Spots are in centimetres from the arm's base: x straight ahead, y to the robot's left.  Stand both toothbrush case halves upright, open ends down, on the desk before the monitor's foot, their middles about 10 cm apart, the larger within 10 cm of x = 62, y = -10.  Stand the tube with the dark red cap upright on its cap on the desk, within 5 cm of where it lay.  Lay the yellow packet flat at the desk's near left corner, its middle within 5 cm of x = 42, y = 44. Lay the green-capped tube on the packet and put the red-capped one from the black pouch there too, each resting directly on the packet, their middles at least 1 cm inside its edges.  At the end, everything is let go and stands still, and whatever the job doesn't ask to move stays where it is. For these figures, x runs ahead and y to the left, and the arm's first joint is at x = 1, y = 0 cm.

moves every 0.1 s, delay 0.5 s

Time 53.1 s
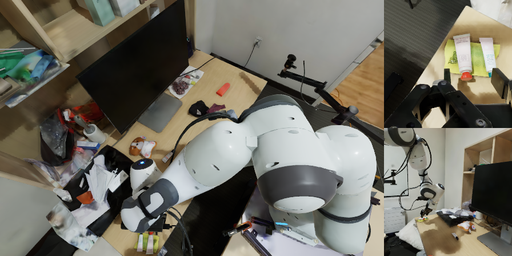C562 R456714248494583444400499508065e541576281

R537477572498517502500
R536477571498517502500
R535477571498517502500
R533477570498517502500
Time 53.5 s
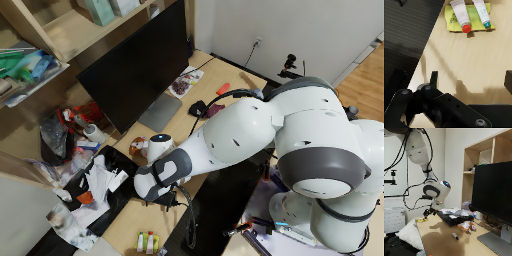C562 R463710269487583446403500525084e549569285

R532477570498517503500
R530477570498517503500
R530478570498517503500
R529479570498517503500
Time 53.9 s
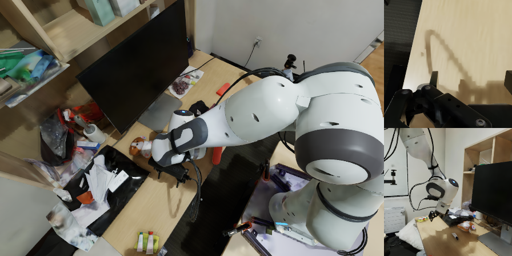C562 R473706294477584451410501543084e558565288

R527480571498517503500
R527483572498515502500
R527487572498514502500
R529494572498511501500
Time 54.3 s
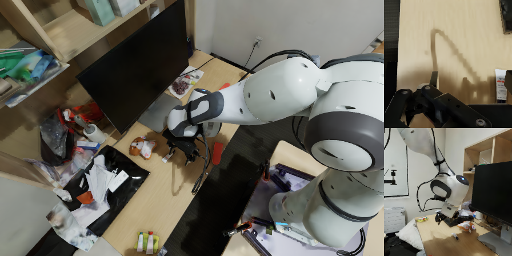C562 R484702321468585458421500561084e566562292

R531502573499508500500
R533511573499505498500
R534517574499502498500
R535520575499501498500
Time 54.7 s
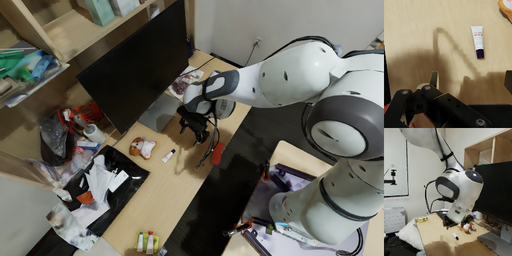C562 R494698344460584465433499574084e570562296

R535521576499500498500
R536521577500499499500
R536521578500499499500
R536521578500498499500
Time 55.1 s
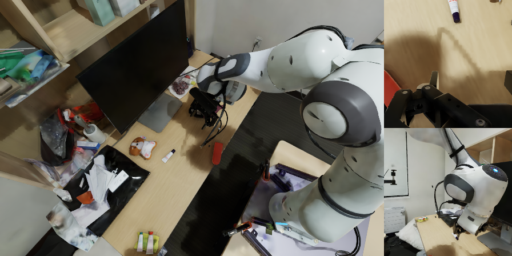C562 R505697363458585470440498580084e572564302

R536521578501498499500
R536522579501498499500
R536522579501498499500
R536523579501497499500
